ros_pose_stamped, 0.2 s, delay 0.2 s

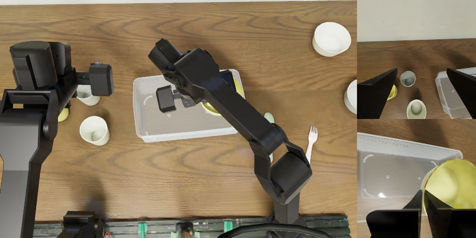R 338 -32 162, 24 -19 -95, 17 -96 23, 2. L 349 247 304, 78 -2 -63, -2 -100 0, 86. Camera 31 30 888, 32 -1 -95, 0 -100 1
right_pose: {position: {x: 0.3379, y: -0.0323, z: 0.1622}, orientation: {x: 0.983, y: 0.100, z: 0.109, w: 0.108}}
right_gripper: {position: 0.0017}
left_pose: {position: {x: 0.3495, y: 0.2475, z: 0.3041}, orientation: {x: 0.902, y: -0.010, z: 0.431, w: 0.006}}
left_gripper: {position: 0.0860}

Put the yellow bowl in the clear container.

right_pose: {position: {x: 0.3483, y: -0.0248, z: 0.0734}, orientation: {x: 0.983, y: 0.101, z: 0.109, w: 0.110}}
right_gripper: {position: 0.0000}
left_pose: {position: {x: 0.3495, y: 0.2475, z: 0.3042}, orientation: {x: 0.902, y: -0.010, z: 0.431, w: 0.006}}
